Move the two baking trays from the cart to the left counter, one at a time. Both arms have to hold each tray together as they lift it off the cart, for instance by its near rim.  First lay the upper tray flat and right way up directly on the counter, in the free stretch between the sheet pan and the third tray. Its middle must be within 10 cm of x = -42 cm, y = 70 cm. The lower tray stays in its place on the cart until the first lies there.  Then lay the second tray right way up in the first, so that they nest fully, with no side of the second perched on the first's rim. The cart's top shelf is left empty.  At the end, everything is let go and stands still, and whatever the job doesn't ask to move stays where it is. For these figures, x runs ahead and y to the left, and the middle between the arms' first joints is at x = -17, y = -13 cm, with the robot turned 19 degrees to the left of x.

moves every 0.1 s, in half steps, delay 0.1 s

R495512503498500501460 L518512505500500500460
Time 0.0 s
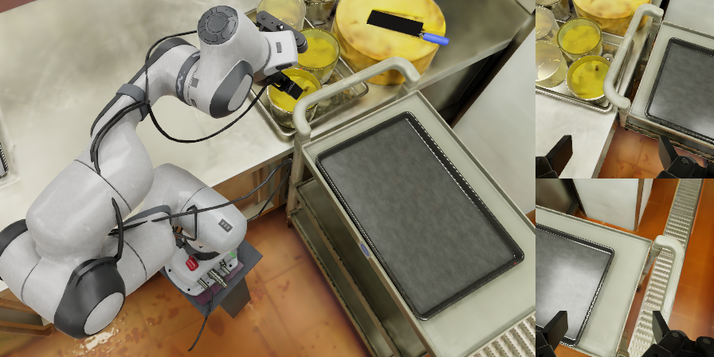C566 R655703260531588535573501432088e541654161 L508700395532588534575498434088e420653274

R487524506498502504460 L535524513500502500460
R476544511494504506460 L569546524500504500460
R468558517493506507463 L597564534502506499465
R461576524491510511473 L629586541501510497475
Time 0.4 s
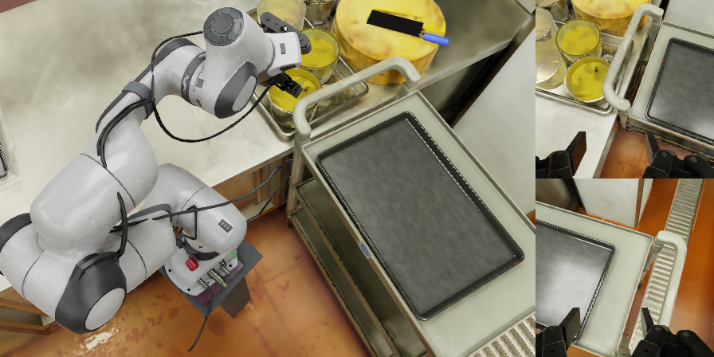C566 R653707260529590533573502432062e541654162 L512703397532588535575499433059e422650277

R454588528488512515482 L649600547499512498485
R453596531486516519492 L660608552498514497495
R452598532484516523500 L665612556496514498500
R453600531482518524500 L667612559498516497500
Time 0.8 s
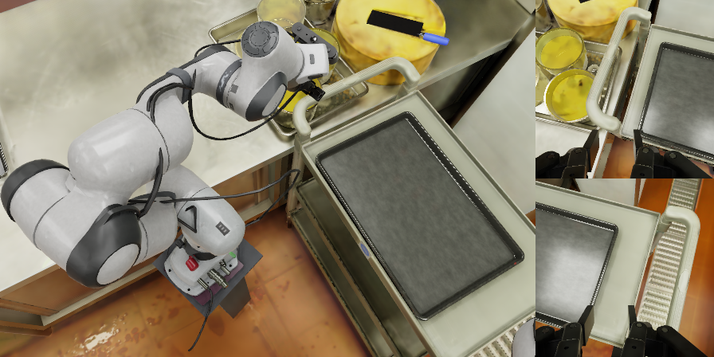C566 R646720262523594525569502428040e543651164 L530716403536587534570499428039e431637293

R455602533480520528500 L669610565499518498500
R453604531478522529500 L668612568502522499500
R453606531477524530500 L666612572502524499500
R455606533475524531500 L663614574503524498500
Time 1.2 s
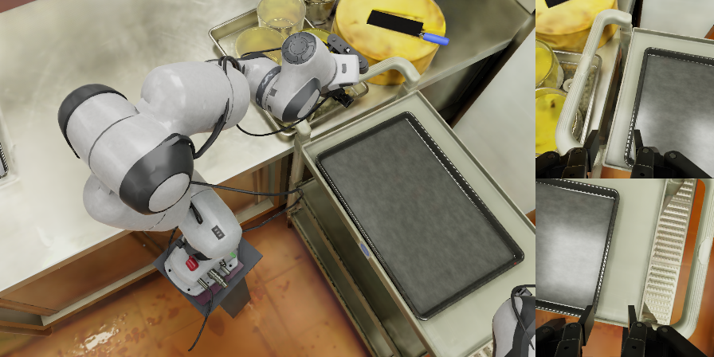C566 R638735264512598513562503421040e550643171 L552732409540587530563498422039e451628316

R453606534476524533500 L659616576504524499500
R454604536476522533500 L658618577507522500500
R455606537477522530500 L658618577507520500500
R455610537482516524500 L658620577509516499500
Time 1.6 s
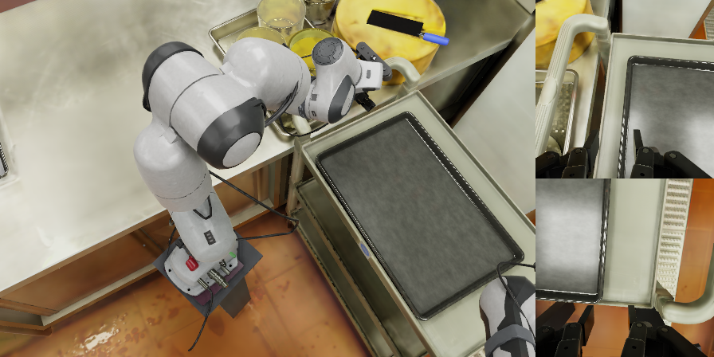C566 R630751266497600500553501415040e561633184 L572748416544587524553497415039e477630334

R455614537488512518500 L658620577507512500500
R455618533492508510500 L655624577506506498500
R452620529496506505500 L652626579
R454618521498504504500 L638620574
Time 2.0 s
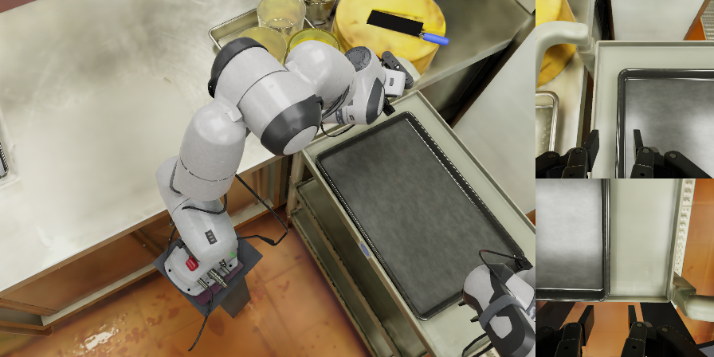C566 R623767269489599494549500413040e574628199 L593766424544587522547499412039e500643345

R457614514 L627614567504498495500
R465600509 L607598559504498495500
R471588507 L592584551503496493500
R477572506 L572564543503496493500
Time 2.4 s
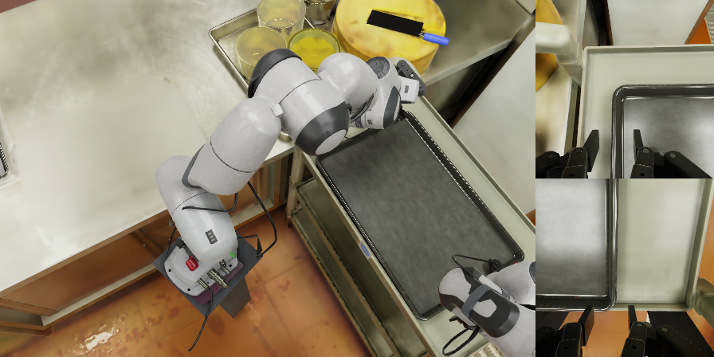C566 R617783271488599493549500413040e585627212 L608783431544587522546500411039e514659354

R482558505 L559548535501496494500
R487536506 L541526525502496496500
R492520506 L528508520
R496506508 L518498512
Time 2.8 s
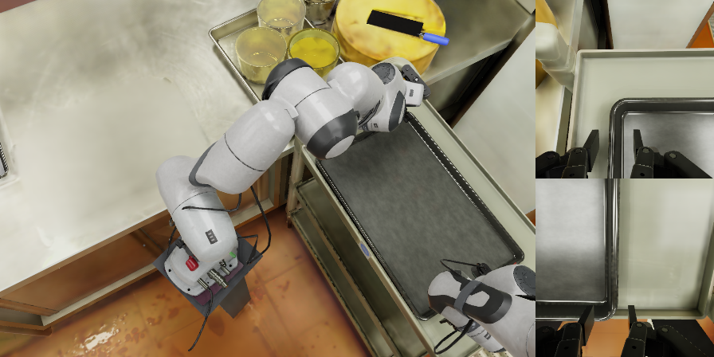C566 R615791270487599492549499413040e591628221 L615791435544587523547499411039e520669357

R497500509 L511492509
R498498511 L507492507
R498498511 L506494506
R498498508 L503496505
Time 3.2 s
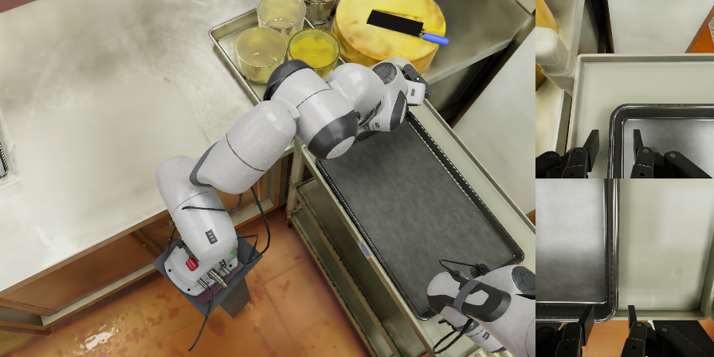C566 R615792270487599492548500412040e592629222 L616791435545586523547499412039e521670357

R499498506 L502498503
hold
hold
hold
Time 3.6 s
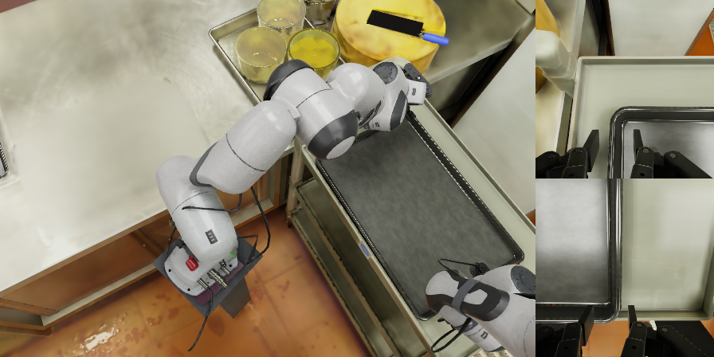C566 R614792271487599493547500412040e592629222 L617791436545586524547499412039e521670357

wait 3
R508510504504500492500 L504510502
R514522507507500486500 L511520505
R513544506508500483500 L511540505
R508566497504498485500 L512556507
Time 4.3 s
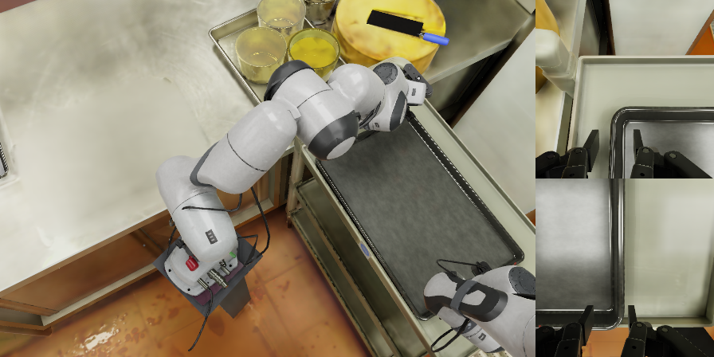C566 R616792273492600497546501411040e593629223 L617792436545586524547500412039e521672358

R503566493502498492500 L511556505
R499562491 L511548502
R502548492 L511532502
R504536495 L510520501
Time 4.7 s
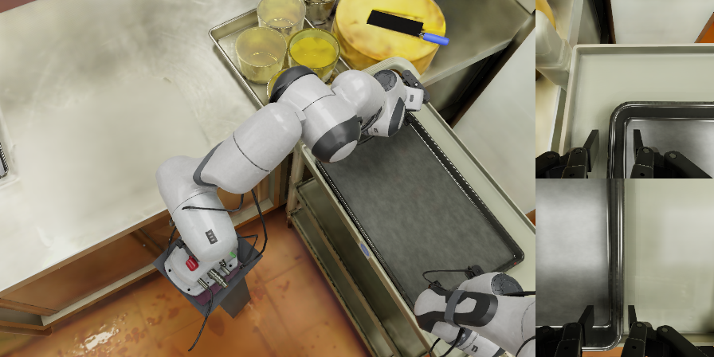C566 R616800273497600499546500411040e598632231 L617800437544586525548501412039e523677359

R504526499 L508510502
R506522501 L507506500
R504518499 L506506498
R506516498 L506506498
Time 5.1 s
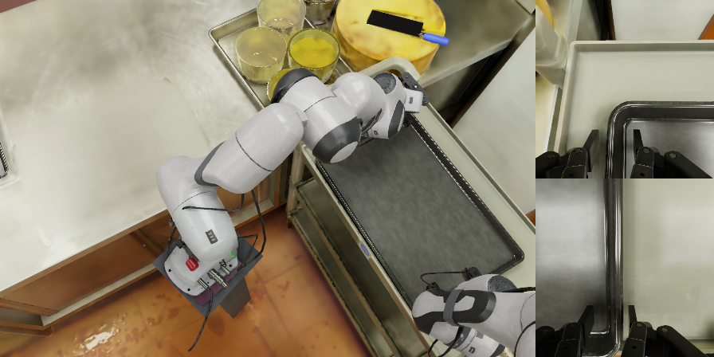C566 R616803273497600499546500411040e601634235 L618802437544586525548501412039e524679360

R506516498 L503506498
R506514498 L503504498
R505514497 L503504498
R505514497 L503502498
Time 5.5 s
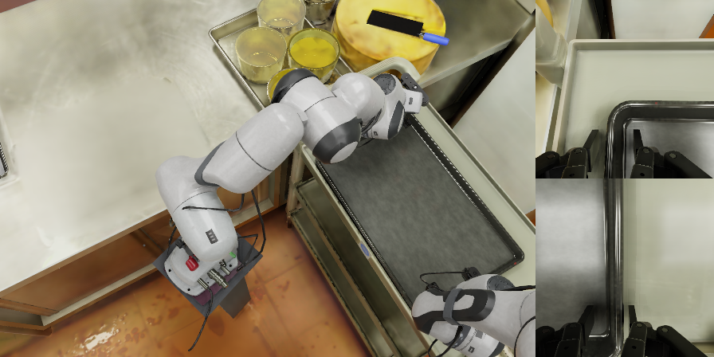C566 R616804273497600499546500411040e602635236 L618803437544586525548501412039e524680360

R505512497 L503502498
R505510497 L503500498
R503508498 L503500498
R503508498 L503500498
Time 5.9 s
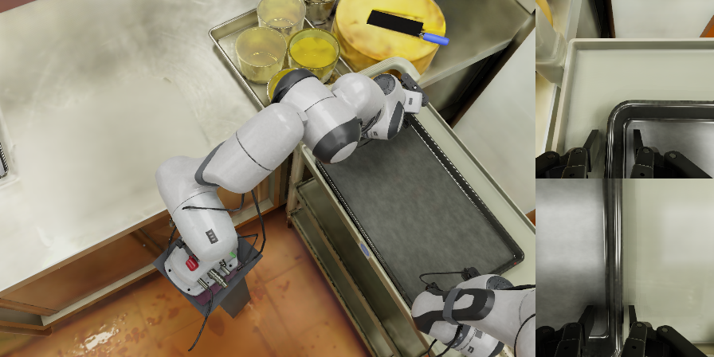C566 R616804273497600499546500411040e602636237 L618803437544586525548501412039e524680360

R503506498 L503500498
R503506498
hold
hold
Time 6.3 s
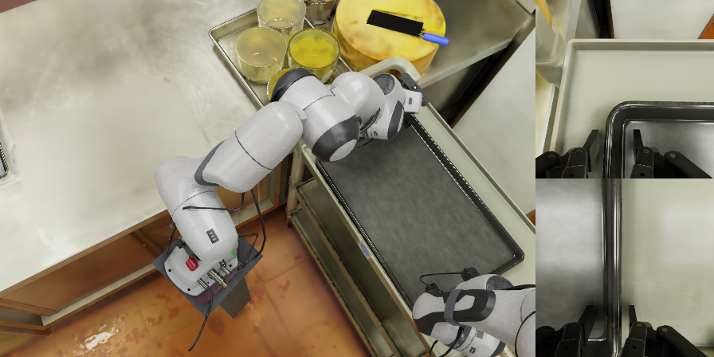C566 R617805273497600498547500412040e603636238 L618803437545586524548500412039e524680361

hold
hold
hold
hold
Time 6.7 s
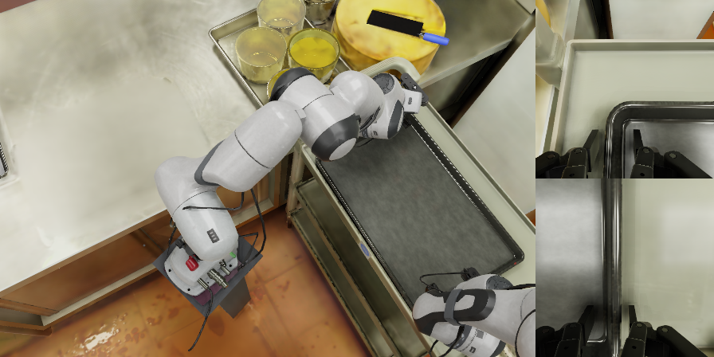C566 R617805273497600498547500412040e603636238 L618803437545586524547500412039e523680361

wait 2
R500498500500500500460 L500500500500498500460
R500500500500500500460 L500502500500498500461
R500500500500500500462 L500502500500498500464
R500500500500500500472 L500502500500498500474
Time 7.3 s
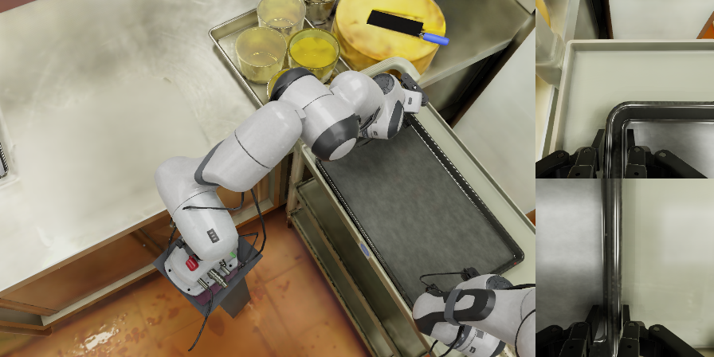C566 R617805273497600498547500412025e603636238 L618803437545586524547500412024e523680361

R500500500500500500478 L500502500500498500478
R498500501500500500477 L500502500500498500478
R499494506500500500477 L499496496500498500478
R498490508 L499490491
R499472510 L497474492
R499454510 L497456495
R497426514 L493428497
R498400518502498499490 L489400502
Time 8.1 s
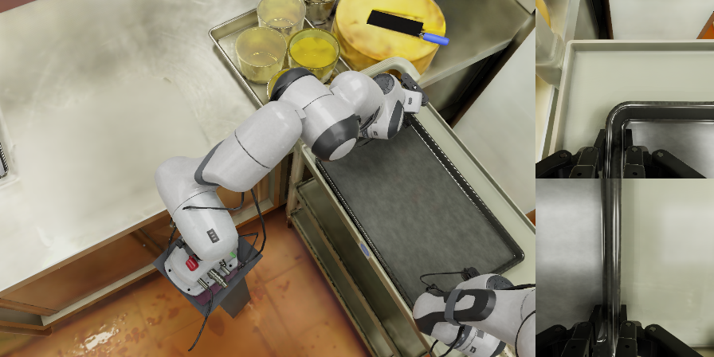C566 R617805273497600498547500412023e602635237 L618803437545586524548500412022e523680361

R498378523 L482372505
R501364523503494498490 L473358506497498499490
R500368522503492498490 L466362503496496501490
R499376517502492499490 L461374499495496503490
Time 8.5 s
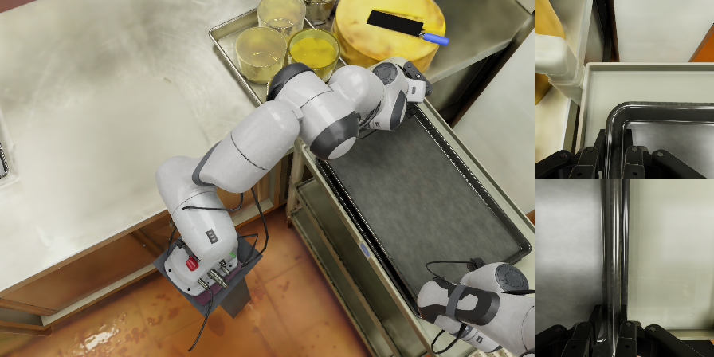C566 R617792277497600498547500412023e594630225 L618791441546585527549501413022e522674359

R493400512502494499490 L462398494495498503490
R492422510 L463420491495498503490
R491448504 L468444488
R491466501 L473462485496502505490
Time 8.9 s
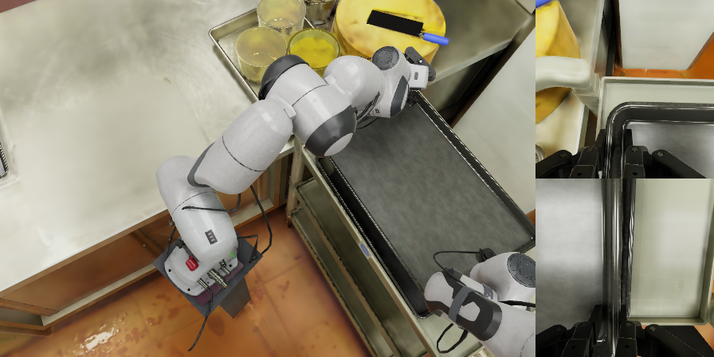C566 R617780279498600498549499413022e584627212 L616779443546584527551500414022e518666357

R491476501 L479470483496502505490
R493480500 L481474482496502505490
R494482502 L482472483498502504490
R495482503 L484470484
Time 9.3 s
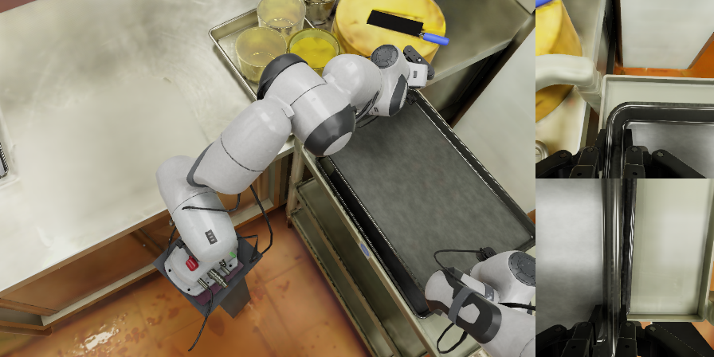C566 R617779279498600498549499413022e582627210 L615779443545585527551500414022e517665356

R499484503 L488470486
R502488503 L493476486
R504494502 L496486483
R504500502 L501496483
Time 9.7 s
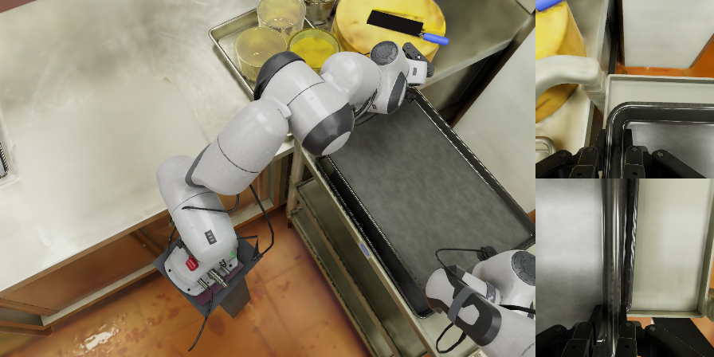C566 R616776279497600498550500413022e580627208 L613775443545585527552500414022e516662355

R504504502 L504504485
R503506505 L506506487
R503506505 L508506487
R503504508 L509506489
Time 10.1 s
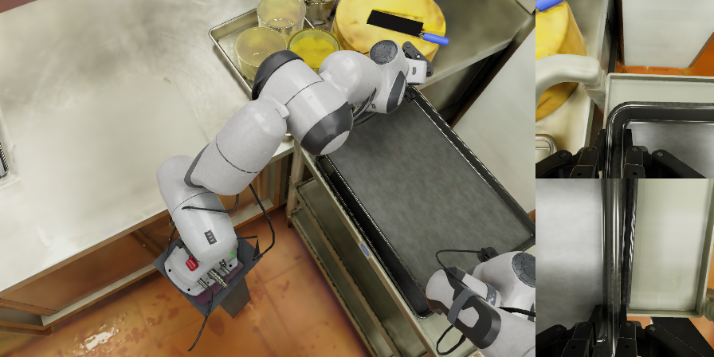C566 R616776278497600498550500413022e579627206 L612774443544585527552500414022e515660355

R503504508 L509506489
R503504508 L508504490
R502490518500498500490 L494490499
R499474527500496500490 L479476509498500501490
R496456548500492500490 L455456530497496499490
R492440568501490502490 L435442546497492499490
R486436594501484502490 L404436569497488499490
R479436613504482502490 L379436586496484498490
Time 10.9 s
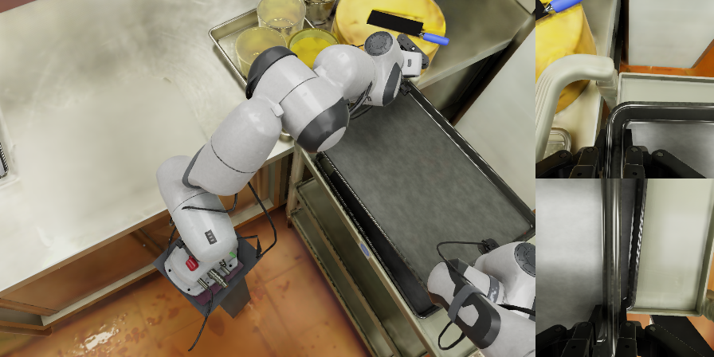C566 R615770283497600498553500415022e577627204 L605768447543586528554500416022e512657355

R470450628505480504490 L360448596496482498490
R467464635503478505490 L352460599496482498490
R461486637503478508490 L348476597498482497490
R459504636502478511490 L349484594497482495490
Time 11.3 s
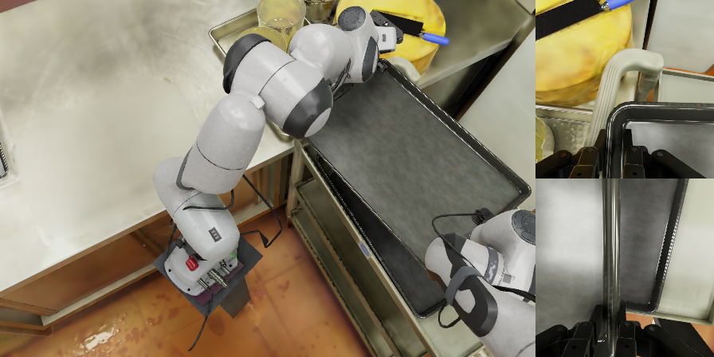C566 R611759299498600502561503421021e577627206 L584760461540586531563498423021e502650357

R456516633503478512490 L347492588497482492490
R454522629503478512490 L349494584498482489490
R452526626504478514490 L348492575499482488490
R448528624506476516490 L348490571499482488490
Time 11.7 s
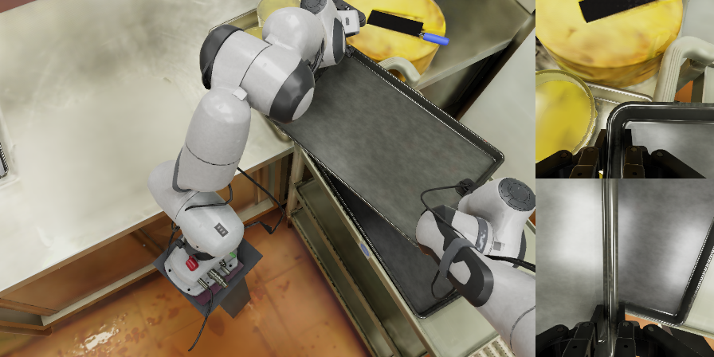C566 R604757316494600505570508429019e582627215 L558760474537587533572496430021e493647361

R445528619507476514490 L345486563498482487490
R442528615507476514490 L344486558498480487490
R439530613508476516490 L341484551500480486490
R436530613508476516490 L341484546500480486490
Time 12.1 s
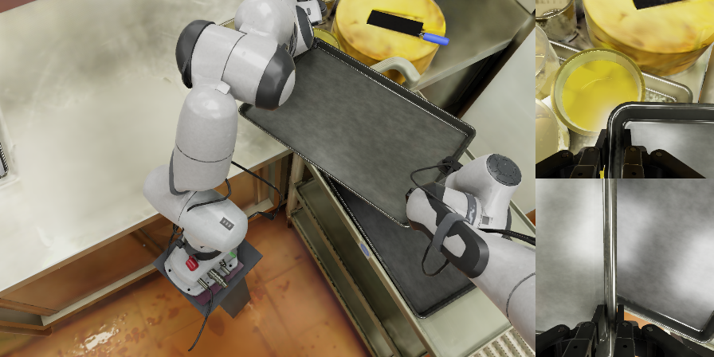C566 R595756330488599508577515438017e586629224 L531760481536587534579492439020e484644363

R434532609509476518490 L339486540502478484490
R432532608509476518490 L339486536502478484490
R429534605509476518490 L338486531502478484490
R426534605509476518490 L337486530502478484490
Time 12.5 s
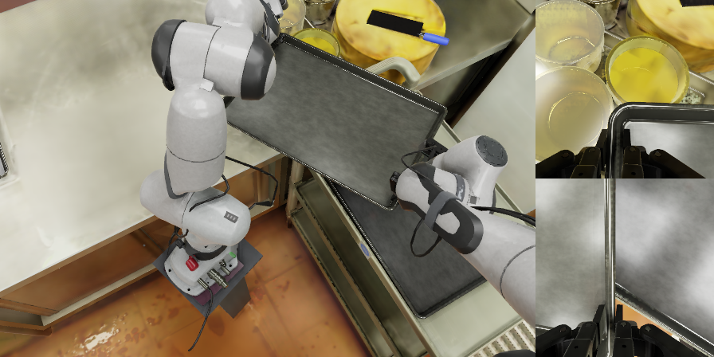C566 R585755343480597511582523448015e589632233 L503760485535586537585487449018e475642364

R422534603509476518490 L336484525502480484490
R417534603509476521490 L334484522503480483490
R415534600507476522490 L334484517503480483490
R412536599507476522490 L333486516503478483490
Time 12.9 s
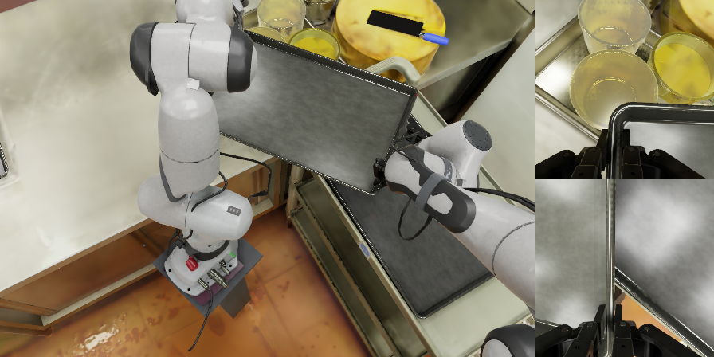C566 R574755354472595514586531460013e592635241 L476760486535585539589482459017e466640364

R409536597507478522490 L332486511504478485490
R405538595509480521490 L334486510504478485490
R400538591509480521490 L333486506506480484490
R397538591511480519490 L335486505506480484490
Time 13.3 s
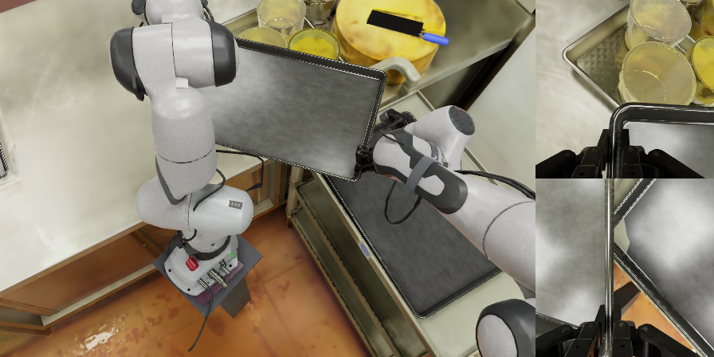C566 R561754365463592514587540473011e594640249 L448759483534584542593477471016e458640364

R393538588511482519490 L335486502507480486490
R390538588510484522490 L334486503508480487490
R388538584510484522490 L336490499508480487490
R384538582509484521490 L334494496508480487490
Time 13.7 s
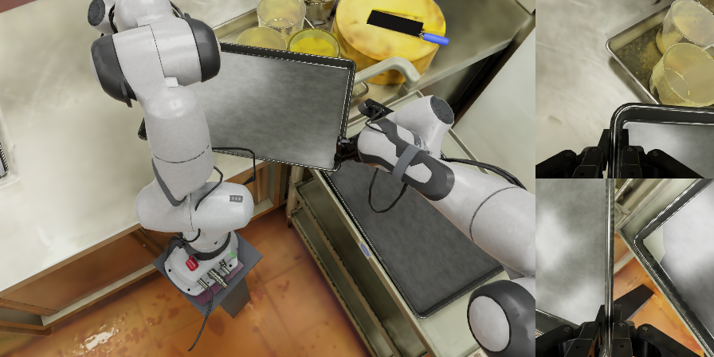C566 R547754373455588515587547485011e594646257 L421758477533583545594472482015e451639363

R381540577509484521490 L333500491508482487490
R378540572506484520490 L331504488509482489490
R373542566506486520490 L332508482508482490490
R371544560505486518490 L331512478509482492490
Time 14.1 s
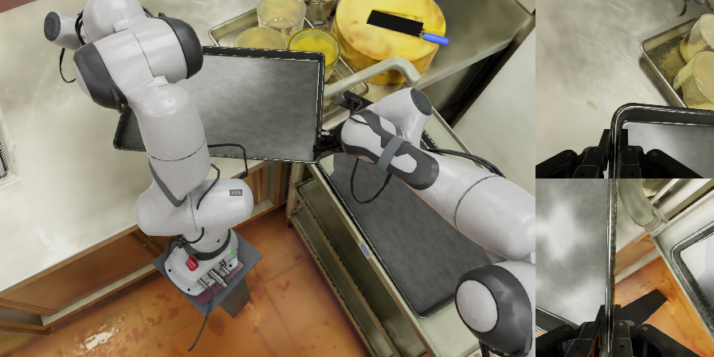C566 R532754380448584514584553495011e593653264 L395757469532581549594467493014e443640362

R369550552504486517490 L334516474509484492490
R367556546501486516490 L332520472509484492490
R362566539500486514490 L331530471510486493490
R359574534502486513490 L331538471508488494490
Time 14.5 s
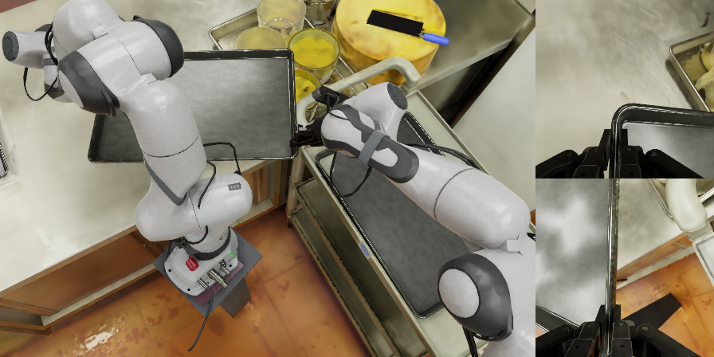C566 R515754383442580511581558504011e589660270 L370757458529580553593464503013e434644363

R355592527501488512490 L332556472509490496490
R350606521499490510490 L333570477509492496490
R346628511500494507490 L337592484509494496490
R345646505500498507490 L339610490508498497490
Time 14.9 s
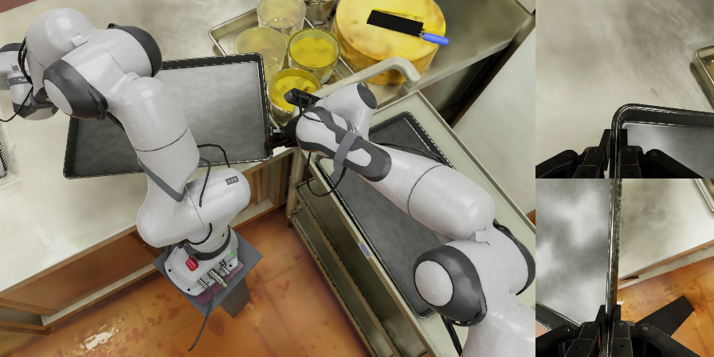C566 R497759384437578507578562511011e582668276 L346762447526579555592463510013e423651365

R346668500 L347630499508500497490
R350682495 L355646506508504497490
R359698491 L370662510509506496490
R369706487500506500490 L380674511509506496490
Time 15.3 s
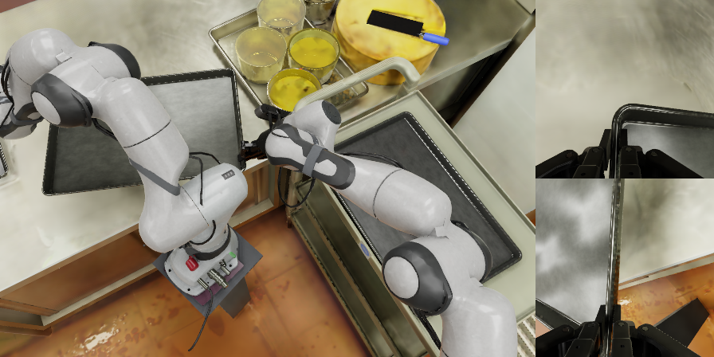C566 R477774380435576505575564513011e573681281 L324777440524580555592463513013e409666368

R391708488501508497490 L403678514512506497490
R412708491501508497490 L423676518512506497490
R440694500503508498490 L449660524514506496490
R457678504503508498490 L470642530514506496490
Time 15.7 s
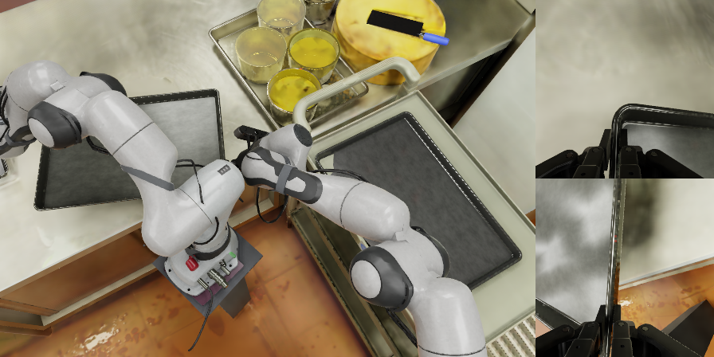C566 R462795377434575503575565513011e562697283 L310798436524581554592464514013e396688368

R472654509503508498490 L483616533514506496490
R482634509505508497490 L492596532514504496490
R487612506505506497490 L497574528514504496490
R489598502504504495490 L501560523514502496490
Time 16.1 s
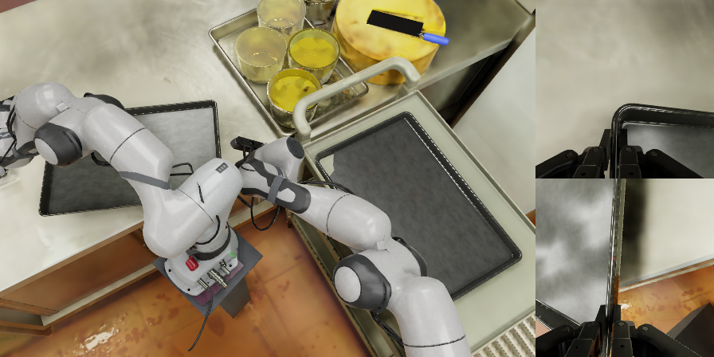C566 R459810377434575505575565512011e557711282 L307813437524581554592464512013e392703366

R491582497504504495490 L502544521514502496490
R493572493501502494490 L505534518514502496490
R494568487 L507528517514502496490
R494566484501502494490 L508526516513502494490
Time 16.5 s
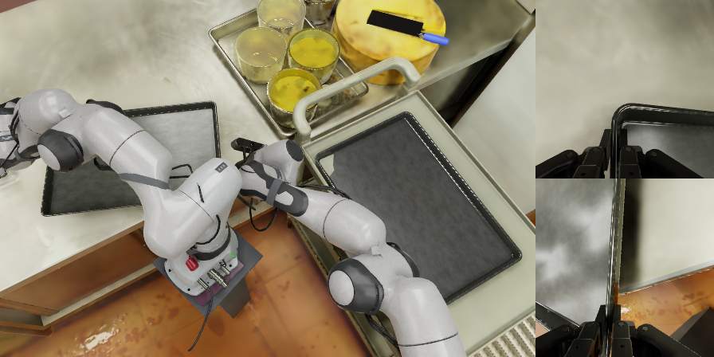C566 R458813379433574506574566511011e555717281 L306816438524580554593464512013e391708365

R495566482501502494490 L508528516513502494490
R497568481500502493490 L510528515513502494490
R497566481500502493490 L509526513511502495490
R495562482501502494490 L510520515511502495490
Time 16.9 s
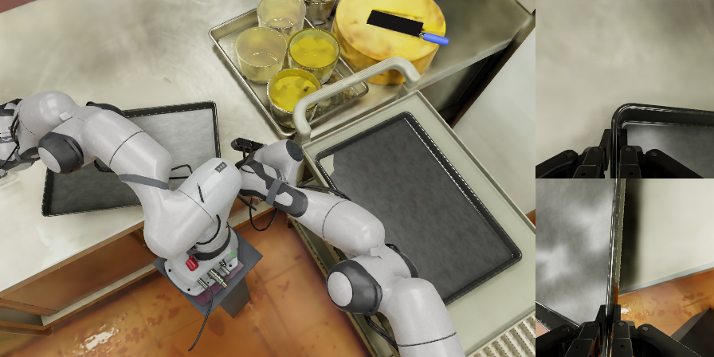C566 R458813379434574506575566512011e555718281 L305817437525580555592463511013e390710365

R495558482 L511514517511502495490
R496556483 L511512517511502495490
R498554482 L511512517509502496490
R498554482 L511514517509500496490
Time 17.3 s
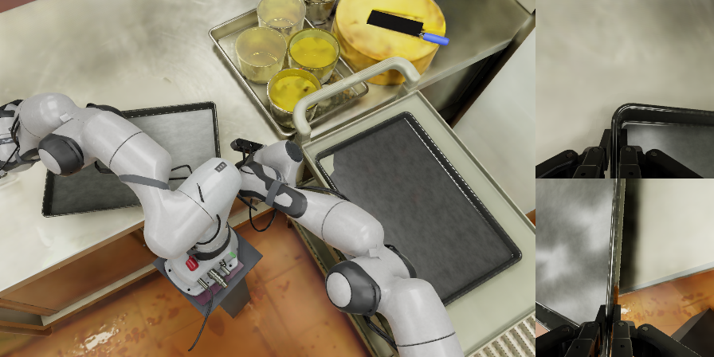C566 R458814379434574506575565512011e554719280 L305818438525580555592463511013e390711364

R498554482 L511514517509500496490
R498556482 L510514515509500496490
R498564482 L510520515509500496490
R498572482501502494490 L511524517509500496490
R498578482502504496490 L512528514509500496490
R497584481504504495490 L512532514509500496490
R495586482504504495490 L510534515509500496490
R493584483505506497490 L507536514509500496490
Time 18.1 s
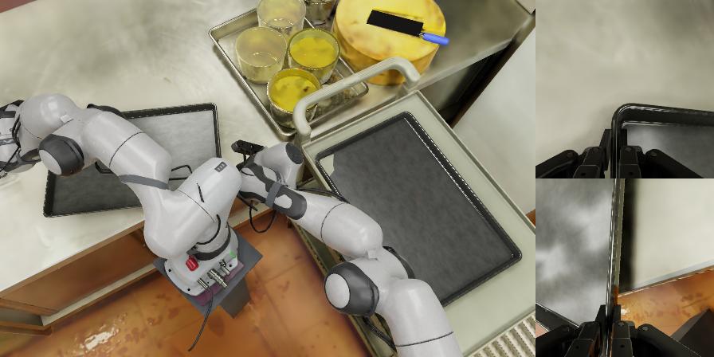C566 R458817379434575507575565512011e554721280 L306819438525580555592463511012e390712364

R494580484505506497490 L507534514509500496490
R494578484504506495490 L507534514509500496490
R496570483502504496529 L508530512508500497527
R496562483502504496529 L509526511508502497527
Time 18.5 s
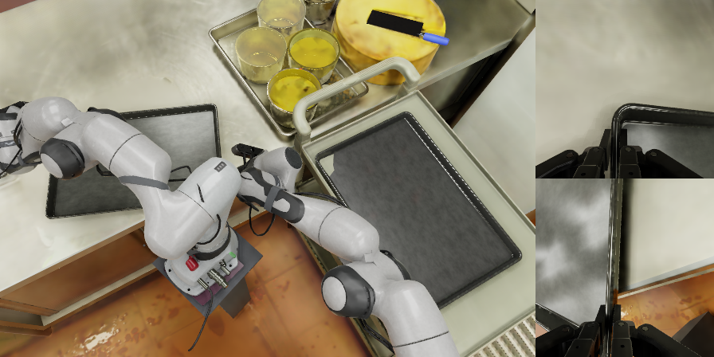C566 R458821379434575509575565512011e553724279 L306820438525579556592463511012e390714363

R498558482502504496528 L508524509506502498527
R504562481499504496520 L503522508507500500517
R511562481498504494511e488524489 L497524507506498501508
R517562479497502492500 L496522505
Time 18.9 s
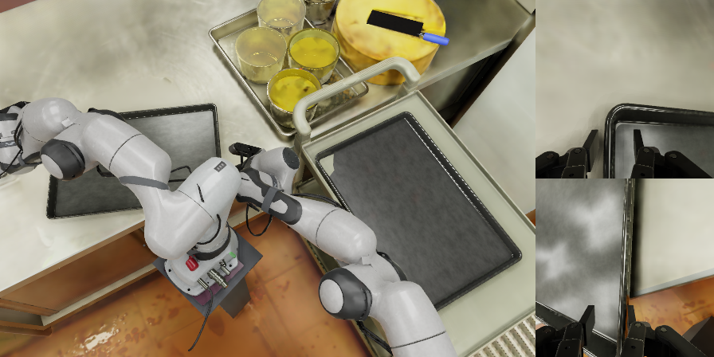C566 R455819380433574510574566513039e551725278 L307821439527578556592461510040e390715363

R527540479497502492500 L491504494
R534512482498500494500 L490486485
R555478478498500494500 L496456472
R575456469496498493500 L499424462
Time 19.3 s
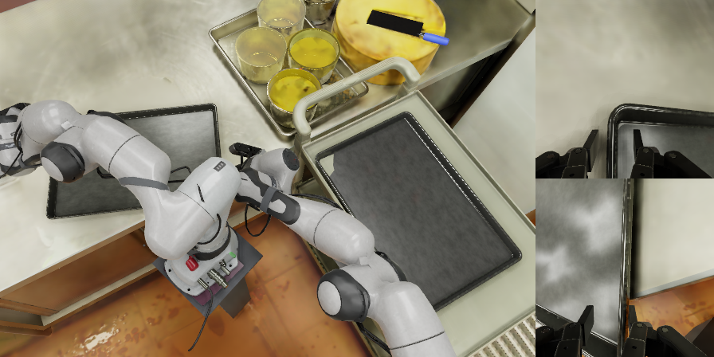C566 R455818381433573512574566512040e552723278 L306821438527577558592461509039e389714362

R613418456494498492500 L537382458
R600438448493496493500 L549390465
R624424429492496491500 L593366462
R639438412487500487500 L649368470497506499500
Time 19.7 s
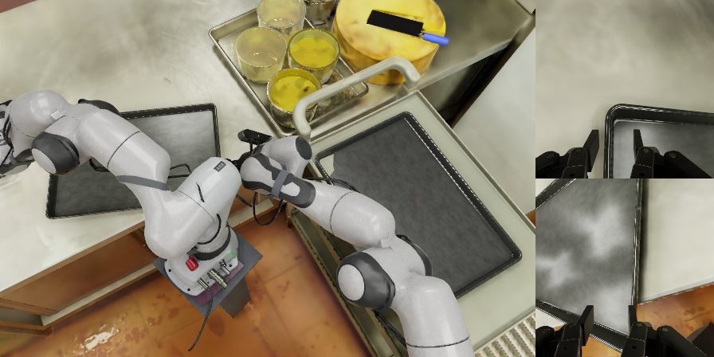C566 R464802385432572515573567513040e560706283 L305809435526576559592462509039e391701363

R655436408484508484500 L697368474498512501500e612246512
R661440409481512482500 L739390473497514502500e633250500
R664446410479516480500 L780430455493514500500
R657458412478520478500 L813478432488514496500
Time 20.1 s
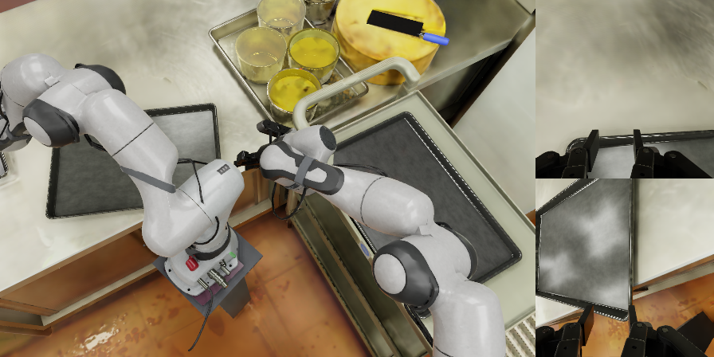C566 R479786382434573514575566509040e573684282 L319782444525574562595468499039e401675366

R653468412477522480500 L832506420484516494500
R651478416477522480500 L834514416484516494500
R650482419475522481500 L823508419485518496500
R651486420475522481500 L796488432489518502500
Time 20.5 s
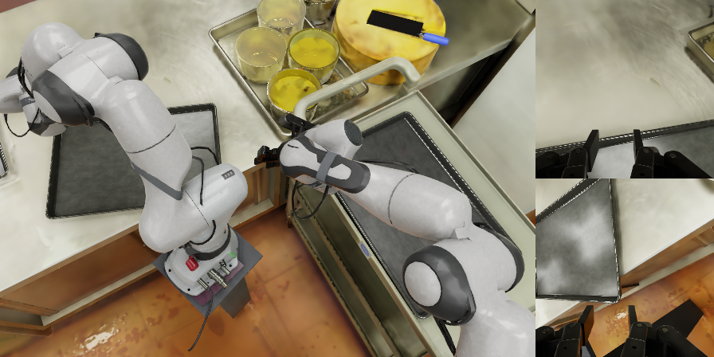C566 R496774378439578516579562499040e580667275 L357777446532575558594467490039e419653364

R651488423476524482500 L763456459497518509500
R648490423474526483500 L744438476502518513500
R645492422474526483500 L734436483503518515500
R646496419474526483500 L730440484504518517500
